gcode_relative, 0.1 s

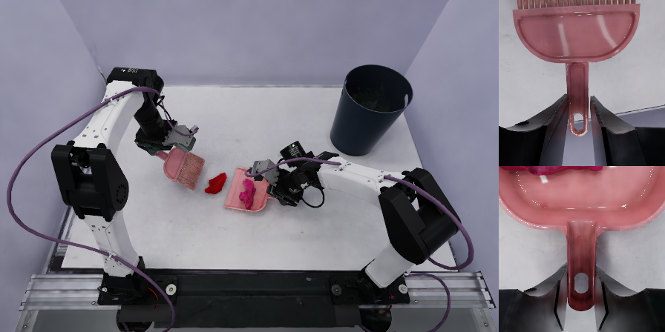R 259 -94 26, 12 43 -90, 96 -28 -1, 24. L 361 280 147, -9 -12 -99, -96 26 5, 23. Camera -110 11 845, 51 0 -86, 0 -100 0

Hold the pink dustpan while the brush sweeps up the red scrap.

T1 G91 G1 X0.1 Y0.0 Z-0.4 A0.0 B0.0 C0.0 S0.0
T2 G91 G1 X0.0 Y0.0 Z0.0 A0.0 B0.0 C0.0 S0.0
